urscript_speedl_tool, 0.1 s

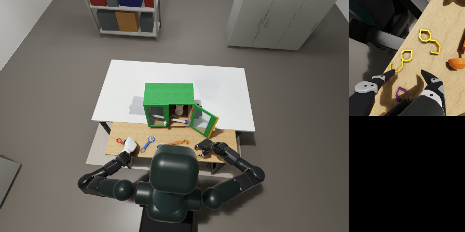R 192 1214 386, -30 94 -18, -49 1 87, 45, tips 21 64 204, 17 127 203, 3 69 135, -20 76 137, -43 84 138. L -298 1253 425, -27 94 18, 52 -1 86, 73, tips 3 67 186, 8 161 179, 20 97 133, 42 104 129, 65 111 125. Camera 1277, 2 87 49, 100 -2 0

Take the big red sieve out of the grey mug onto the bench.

speedl(in_tool([0.000, 0.000, 0.000, 0.00, 0.00, 0.00]), a=5) # right
rq_move(118) # right
set_thumb([0.000, 0.000, 0.000]) # right
set_index([0.000, 0.000, 0.000]) # right
set_middle([0.000, 0.000, 0.000]) # right
set_ring([0.000, 0.000, 0.000]) # right
set_little([0.000, 0.000, 0.000]) # right
speedl(in_tool([-0.007, 0.004, 0.024, 0.00, 0.00, 0.00]), a=5) # left
rq_move(176) # left
set_thumb([0.000, 0.000, 0.000]) # left
set_index([0.000, 0.000, 0.000]) # left
set_middle([0.000, 0.000, 0.000]) # left
set_ring([0.000, 0.000, 0.000]) # left
set_little([0.000, 0.000, 0.000]) # left
